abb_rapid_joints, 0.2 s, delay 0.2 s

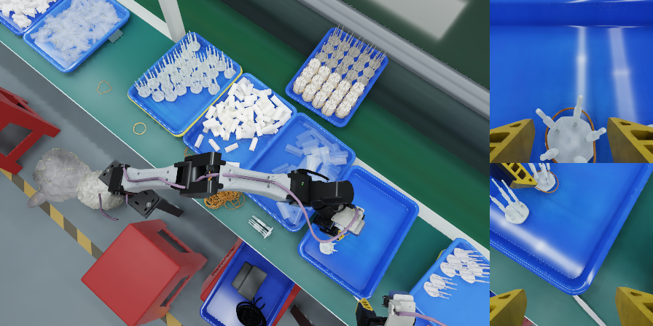R joints 3 38 39 -56 -18 -27, 184 -339 158, 52 34 -78, 57 -82 2, 62. L joints -57 151 127 -18 24 19, 314 -193 62, 4 -80 -60, -100 -6 1, 52. Camera 92 3 947, 21 16 -96, 62 -78 0
T_ROB_R: MoveAbsJ [2.7,38.2,38.7,-56.1,-18.4,-26.9], vmax, fine, tool0;
T_ROB_R: g_MoveTo 61.7;
T_ROB_L: MoveAbsJ [-56.6,150.7,127.2,-17.7,24.2,18.8], vmax, fine, tool0;
T_ROB_L: g_MoveTo 51.8;

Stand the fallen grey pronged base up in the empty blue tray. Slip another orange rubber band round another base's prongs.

T_ROB_R: MoveAbsJ [35.4,44.7,39.7,-52.1,5.4,-7.7], vmax, fine, tool0;
T_ROB_R: g_MoveTo 62.5;
T_ROB_L: MoveAbsJ [-56.2,147.3,129.4,-23.6,24.4,19.0], vmax, fine, tool0;
T_ROB_L: g_MoveTo 51.4;
